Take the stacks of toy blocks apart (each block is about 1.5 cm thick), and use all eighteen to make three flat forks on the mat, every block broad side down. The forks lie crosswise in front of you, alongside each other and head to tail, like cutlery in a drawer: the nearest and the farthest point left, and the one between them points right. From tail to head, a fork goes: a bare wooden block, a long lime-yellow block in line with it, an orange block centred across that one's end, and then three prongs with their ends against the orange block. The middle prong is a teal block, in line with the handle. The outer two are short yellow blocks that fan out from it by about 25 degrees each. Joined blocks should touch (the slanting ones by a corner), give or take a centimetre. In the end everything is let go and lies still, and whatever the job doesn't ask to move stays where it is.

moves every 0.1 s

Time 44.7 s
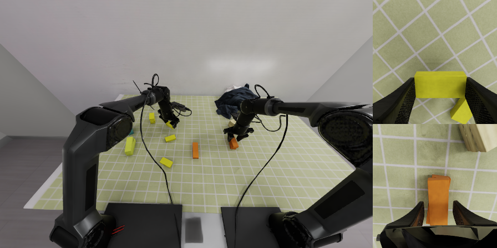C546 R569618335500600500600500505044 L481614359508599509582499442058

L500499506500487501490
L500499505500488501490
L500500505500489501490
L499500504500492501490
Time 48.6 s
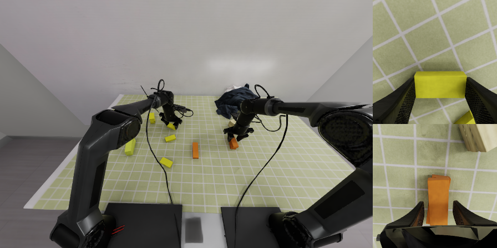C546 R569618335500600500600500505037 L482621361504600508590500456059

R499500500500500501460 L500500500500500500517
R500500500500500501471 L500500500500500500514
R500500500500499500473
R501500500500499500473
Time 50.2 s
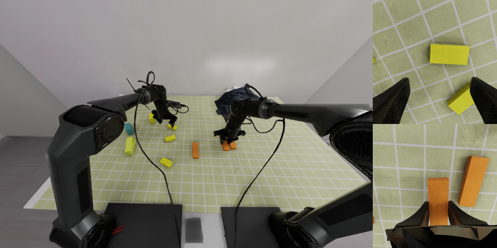C546 R552613327498600501600502504028 L475610355504599510593500462074

R464495477 L472492482496490500500
R464495477500502500490 L472492482495490500500
R465495476 L474493482496489500500
R465495477 L473493480497489500500
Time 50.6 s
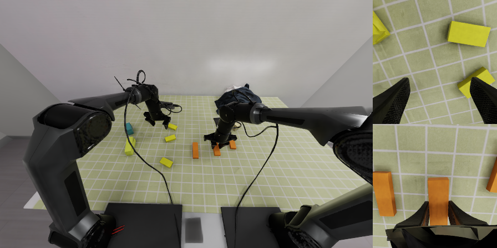C546 R540613320497600501600503503028 L467608350503600507596499472074

R466496477499502499490 L473494480498490499500
R466496478 L473494481498490499500
R465495480 L474495483499490499500
R463496481 L475495484500489499500
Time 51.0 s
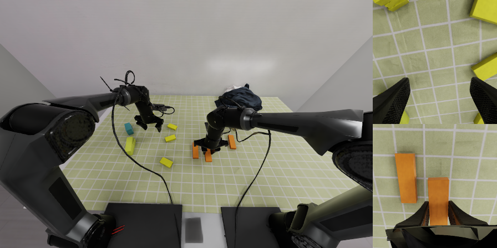C546 R528613312497600500600503501028 L458608343501600504598499482074

R463496481 L475496483500489499500
R464497481 L475496483500490499500
R465497481501501499490 L474497484500490499500
R465497481 L474497484500490499500
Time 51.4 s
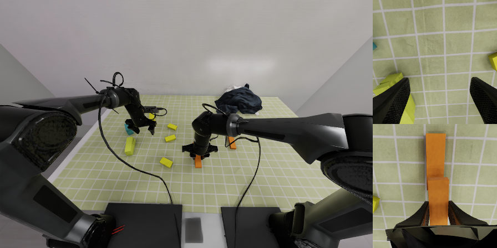C546 R516613306498600500600503501028 L450607337501600503600499492074

R464497481501502499490 L475498484500489499500
R464497481 L475498483500489499500
R466498482 L475498483500490499500
R471498484 L476499484500490499500
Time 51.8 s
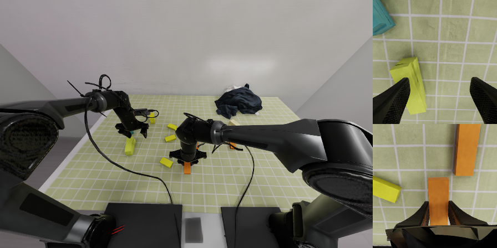C546 R504614299498600500600502499028 L441607331500600502600500502074

R480498489 L483498489500493499500
R484497491500501499490 L486499490500493499500
R485497493 L487499490500492499500
R488497494 L489499492500493499500
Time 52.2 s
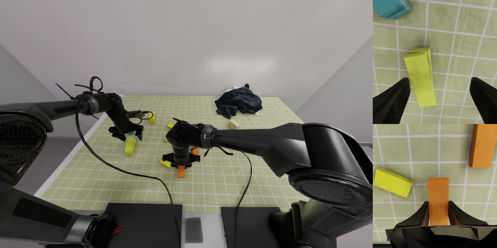C546 R498614297498600500600502499028 L437608328500600500600500509074

R489497493 L489499493500492499500
R490497494 L490499494501492500500
R491497495 L492498495501493500500
R492497495 L493498496500493500500
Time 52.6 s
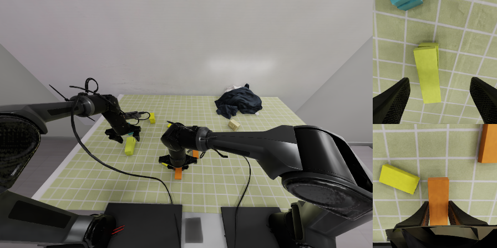C546 R496615295498600499600502499028 L434608326500600500599500516074

R492497495501501500490 L492499495500492500500
R494497496 L493499496500493500500
R493497496 L492499495500494500500
R491497496 L491499495500495500500
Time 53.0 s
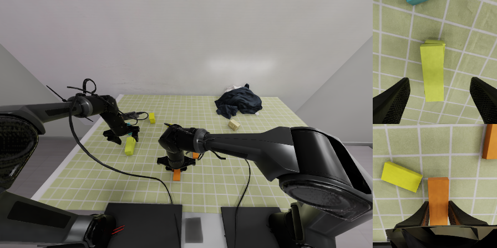C546 R494615294498600500600502498028 L433608325500600499598500522074

R493497497 L493499496501496500500
R495496497 L495498498
R498496498 L497498499
R498496499 L497498500
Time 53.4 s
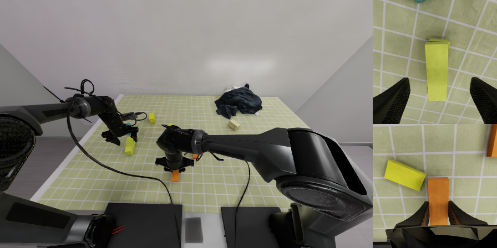C546 R493615293498600500600502497028 L432608324500600500597500523074

R498496499 L497498500
R498496499 L497498499
R499496499 L498498499
R500498500
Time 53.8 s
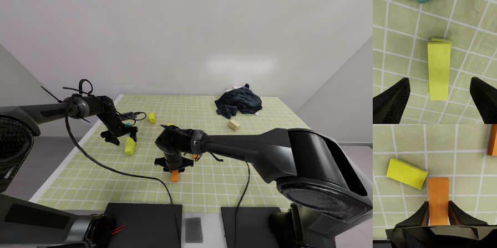C546 R492615293498600500600502498028 L431608324500600500597500524074

hold
hold
hold
hold
hold
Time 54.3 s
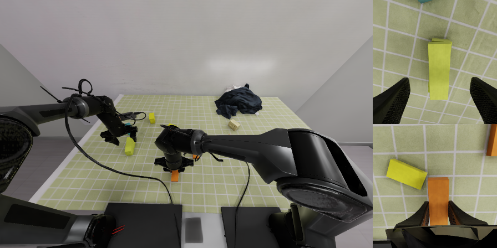C546 R492615293498600500600502498028 L431608324500600500597500525074

R500502501 L501502501500500500472
R499505501 L501505502500500500472
R499509501 L501509502500500500486
R499511501 L501511501
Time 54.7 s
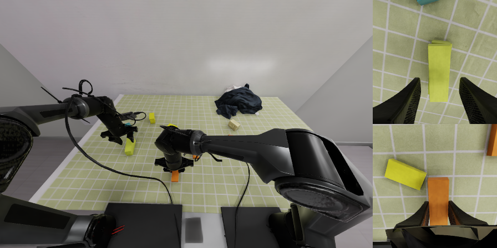C546 R492616293499600500600501498028 L431609324500600502597500525047

R499512501 L501513500
R500512501 L501512500
R501513500 L501511500
R501513500 L502511500
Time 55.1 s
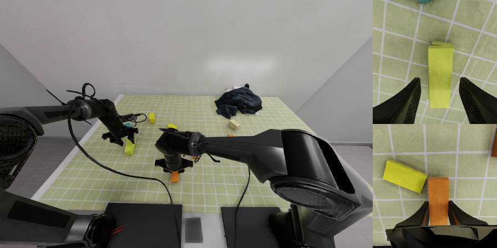C546 R492618293499600500600501498028 L431611324500600502597500525047

R501514500 L502512500
R501511500 L502510500
R501508500 L502507499
R501505500 L502505499
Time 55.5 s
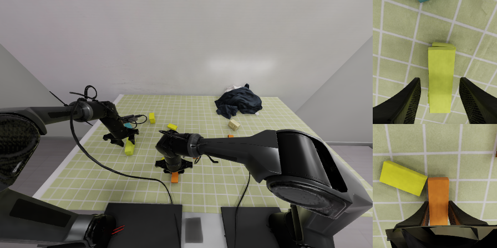C546 R492620293499600500600501498028 L431613324500600502597500525047

R502504500 L502504500
R502504499 L502503500
R502504500 L502503500
R501503500 L502503500
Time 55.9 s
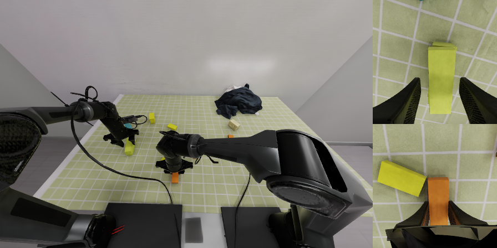C546 R492621293499600500600501498028 L431614324500600501597500525047

R500502500 L502502500
hold
hold
hold
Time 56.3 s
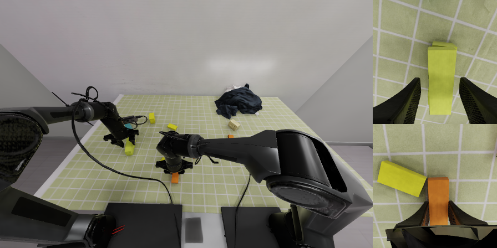C546 R492621293498600500600502498028 L431614324500600501597500525047

R501501500500500499517 L500500500500500500460
R501500500500500499517 L500499500500500500460
R500500500500500500514 L500500500500500500469
L500500500500500500473
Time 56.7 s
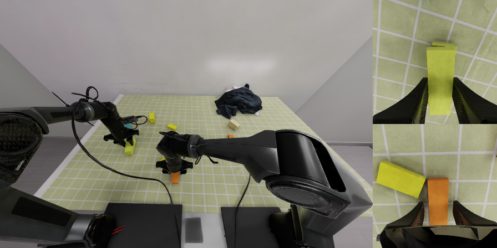C546 R492621293499600500600501498044 L431614324500600501597500525028

L500500500500500500473
L500500500500500500473
hold
R500493500 L500494500
R500488500 L500488500
R502481501 L508485500500505500490
R504475503 L515484500500509500490
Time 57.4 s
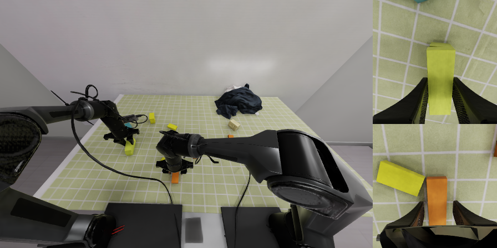C546 R493619293499600500600501498044 L432612325500600501597500523028

R514477510502501500500 L524487498500515500490
R524482515 L528490497500519500490
R534488521504501500500 L530492497500521500490
R540493523505501499500 L531493497500521500490
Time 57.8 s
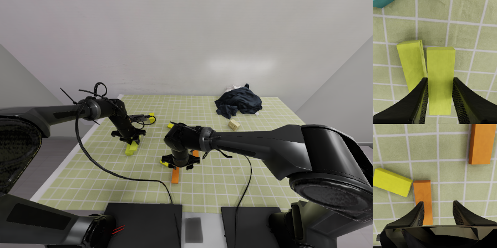C546 R501614297500600502600500496044 L441611324500600501600500502028

R539495524506500499500 L531493498500521500490
R536495524507500500500 L531493498500521500490
R536495524507500500500 L531493498501521500490
R537496524506500501500 L532495498500522500490
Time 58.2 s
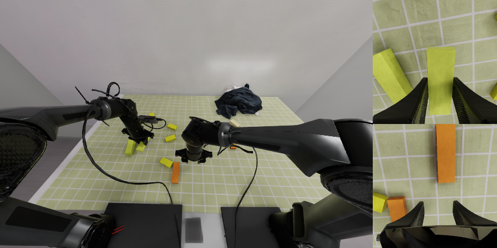C546 R513614303501600508600499495044 L452610323500600501598500478028

R537496525506500501500 L531495498500522500490
R538496524506500500500 L531496498500521500490
R537496524507500500500 L531498497500521500490
R537496524507500500500 L531499497499521501490
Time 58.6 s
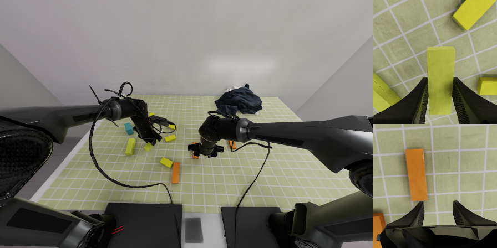C546 R526613311502599514600499494044 L462609323501600502589500455028

R537497524507500500500 L531499497499521501490
R538497524507500500500 L530499497499521501490
R538497524507500500500 L530500497499521501490
R538497524507500500500 L530500497499521501490
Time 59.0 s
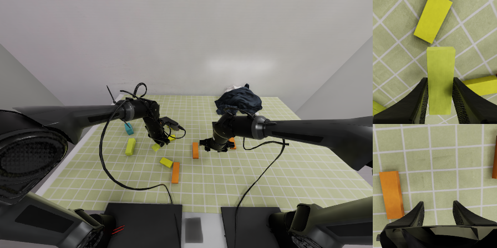C546 R538613318502598520600499492044 L473610323501600501576500435028

R537498524507500500500 L530500497499522501490
R537498523506500500500 L529500497500522500490
R537498523506500500500 L529501497500522501490
R538498523507500500500 L529501497500521501490
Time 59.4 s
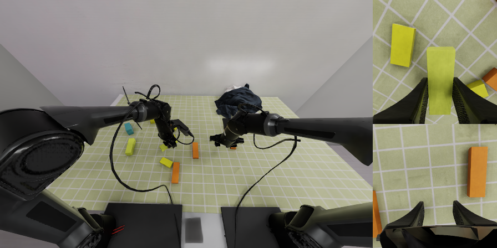C546 R551614325503597525600499490044 L483611322501600502558500418028

R535498522507500500500 L530502498499521501490
R531498520507499500500 L528502498499520501490
R521498514505499500500 L518501498499515501490
R517498512505499500500 L515501498500515501490
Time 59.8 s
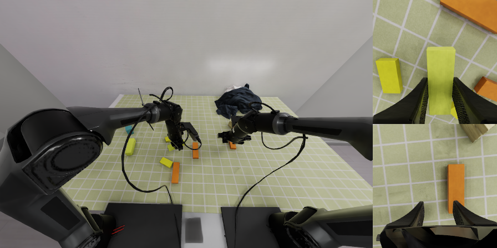C546 R560614330503595530599500490044 L492612322501600501540500408028

R515498511506500500500 L514501498500516501490
R513497509505500500500 L512500499500513501490
R512497508505500500500 L511500498500515501490
R511497508506500500500 L509500498499516501490
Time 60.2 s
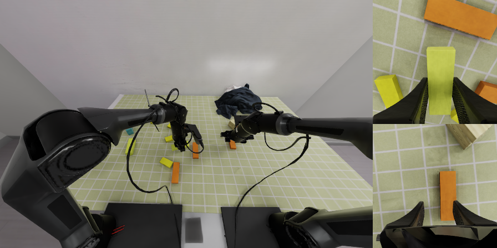C546 R564614332504594534599500490044 L496613321502600501525501403028

R508497507505500500500 L506500499499514501490
R508497507505500500500 L505500499500514501490
R508497507505501500500 L506500499500514501490
R507497505505501501500 L505500499500512501490
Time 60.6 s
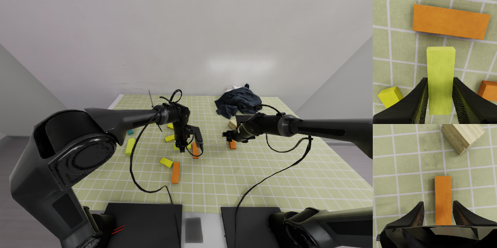C546 R566615334504592538600500490044 L499614321502600501509501400028

R507497505504501501500 L505500499500511501490
R507497506504501501500 L505501499500510501490
R506497505503501500500 L503500499500507501490
R504497504 L501499500500504501490
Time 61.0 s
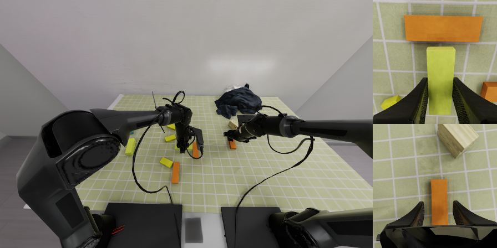C546 R568615335504591540599500489044 L500615321501600501500501400028

R502497502 L500498500
R502498502 L500497501
R502498502 L500497500
R501498502 L499497500
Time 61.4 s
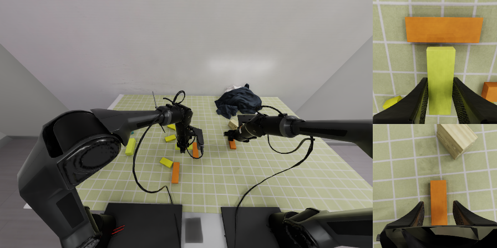C546 R568615335505591541599500489044 L500615321501600501499501400028

R501498501 L499498499
R501498501
hold
hold
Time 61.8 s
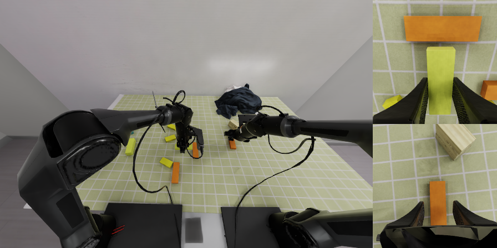C546 R569614335504591541599500489044 L500615321501600501499501400028

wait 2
R500502500 L500502500
R500505500 L501505500500501500490
R500509500 L501509500
R500511500500499500500 L501512501
R500513499 L500514500
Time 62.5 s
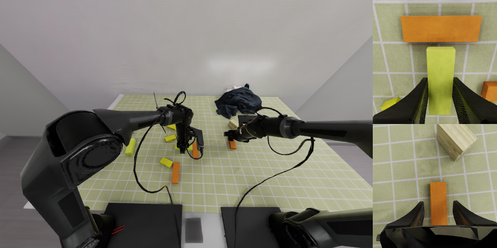C546 R568616335504590543599501490044 L500616321500600500498500400028

R500513499 L500513500
R501512499 L500513500
R501512499 L500513500
R501513499 L500513500
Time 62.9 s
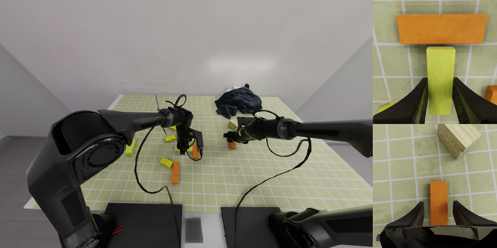C546 R569618336503590543599501490044 L500619321500600500498500400028

R501510499 L500510500
R501507499 L500507500
R500505499 L500505500
R500505498 L500505499
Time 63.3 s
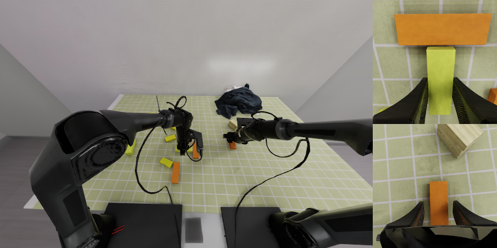C546 R569619336503590543599501490044 L500620321500600500498500400028

R501505498 L500504499
R500504499 L500503500
R500502499
hold
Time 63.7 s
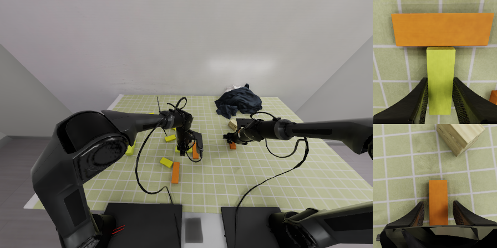C546 R569620335504591542599501490044 L500621321500600500498500400028

hold
hold
R500500500500500500460 L500500500500500500517
R500500500500500500460 L500500500500500500517
R500500500500500500471 L500500500500500500514
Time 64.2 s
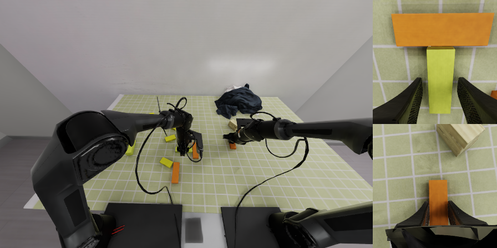C546 R569620335504591542599501490028 L500621321500600500498500400043

R500500500500500500473
R500500500500500500473
R500500500500500500473
hold
R500494500 L500494500
R500488500 L500488500
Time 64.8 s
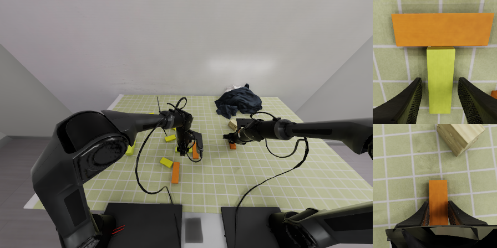C546 R569620335504591542600500490028 L500621321500600500498500400044

R493484501 L498480500
R487480504 L497473501
R476480508 L486473501501495500500
R466482509502499501490 L475476502502490500500
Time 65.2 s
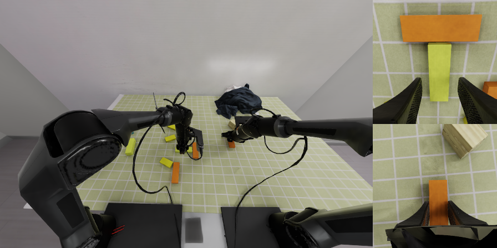C546 R565616336504591541600500491028 L499615321501600501499501400044

R461485510 L465482503503483500500
R461489509 L459488503503478500500
R462492509 L459491503504475500500
R462493509500500500490 L461492505505475499500
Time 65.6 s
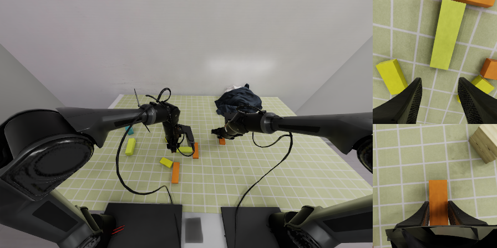C546 R552614339503591542600501491028 L487612320499600503521504402044

R462493509 L462492505506475498500
R462493509500499500490 L462493505506475498500
R461493509 L462494506506475498500
R461493509 L462495506506475498500
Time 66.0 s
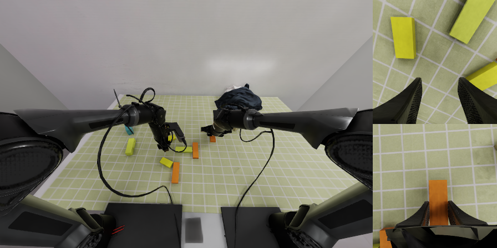C546 R539613342503591542600500493028 L475611321498600509546508412044

R461494508500500501490 L461495505506475497500
R461494507 L461495505506475497500
R461495506 L461495505507475497500
R460495506500500501490 L462496505507475496500
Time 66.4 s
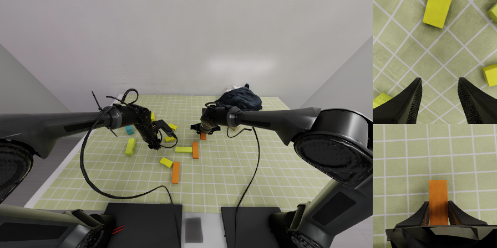C546 R526613345502590543600501495028 L462610322498599514568512428044

R460495506 L462497505507475496500
R460495506 L461497505507475496500
R460496506 L461497505507475496500
R460496506499500501490 L461497505507476495500
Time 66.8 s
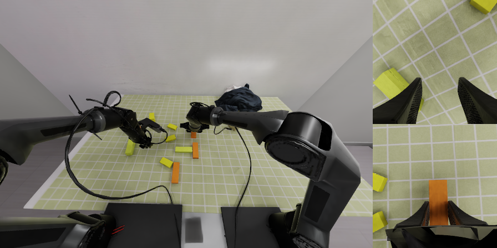C546 R513613348501590543600501495028 L450610323497598519585513450044

R462496505 L462497505507476495500
R466496504 L466498505507477495500
R476496502 L477497504505483495500
R480496501 L481497503505482495500
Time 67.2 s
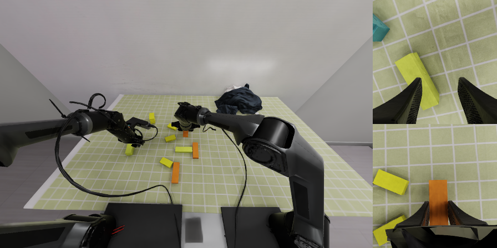C546 R503614350501590543600501495028 L440611323495597523594512469044

R482496501500499500490 L483498503506482494500
R485495500 L486498502505484495500
R486495499 L488498503506482494500
R487495500 L489497503506481494500
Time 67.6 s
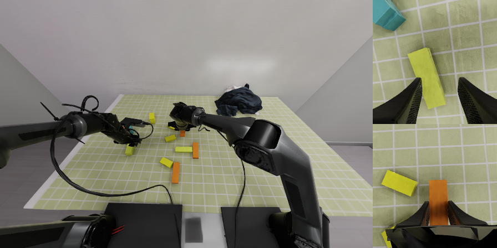C546 R499614351501590543600501496028 L435611324495596527599509486044

R489495499500499501490 L491497503505483494500
R489495499 L492497503505483494500
R489495499499498501490 L491497503506483494500
R491495499 L493497502505485495500
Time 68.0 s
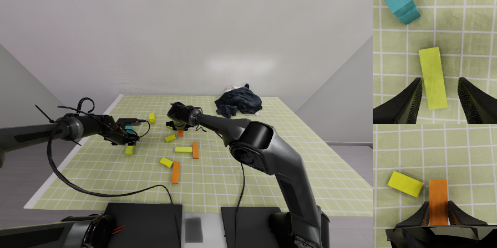C546 R496614352500590543600501497028 L433612324495595530600505503044

R491495498 L492497502505487495500
R490496499 L492497502505487495500
R491495498 L493497503504490496500
R494495498 L496497503503493498500
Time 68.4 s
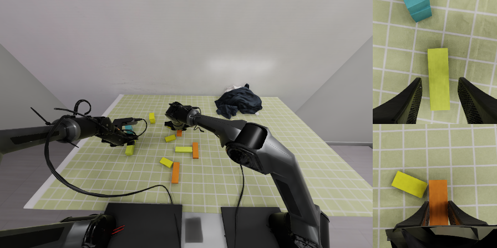C546 R494615352500591542600501497028 L431612324495595532599501513044

R496494497 L498496502502496498500
R497494498 L498497502502497499500
R497494498 L498497502
R496494498 L499497502
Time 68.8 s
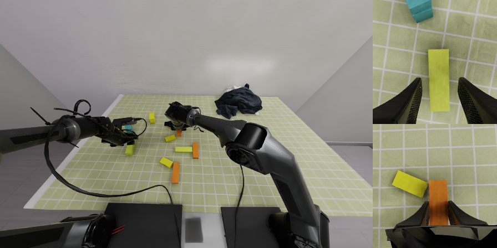C546 R494615352500591542600501497028 L431612324495594533599501514044

R497495498 L499497501
R498496498 L499498501
R499498499
hold
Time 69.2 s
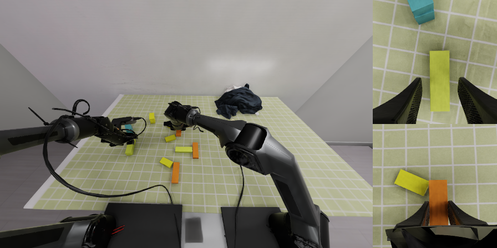C546 R493614352500591542600501497028 L431611325494594534599500516044

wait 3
R501502500 L501502500
R502504500 L501505500
R503508500 L501508500
R503511500 L501511500
R501512501501500500490 L501512500
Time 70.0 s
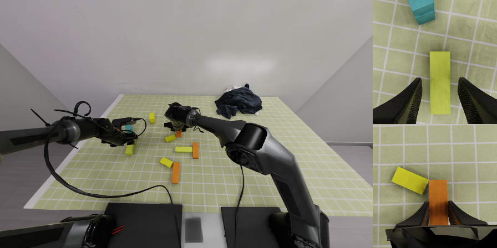C546 R494616351500591541600501498028 L431613325494594535599500516044

R501511501 L502512500
R501511502 L502511500
R501512502 L502511499
R501512503 L502511499
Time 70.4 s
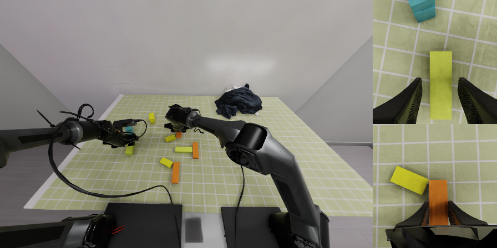C546 R494617351499591542600502498028 L431615325494594535599500517044

R501511502 L502509499
R502510501 L502507499
R502509501 L503505499
R502508501 L503504499
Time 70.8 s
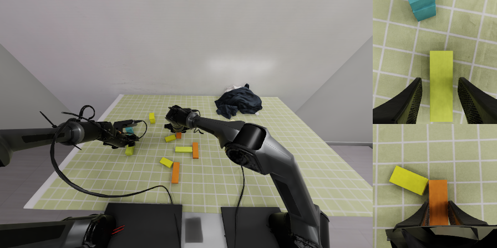C546 R494618351499591542600502497028 L430616325494593535599500517044

R502507501 L503504499
R502507501 L502504499
R502506501 L502504499
R501504501 L502502500
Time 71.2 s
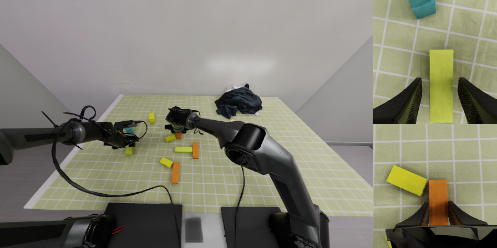C546 R494620351500591542600501498028 L431617325494594534599500517044

hold
hold
hold
hold
R500499500500500500517 L500500500500500500460
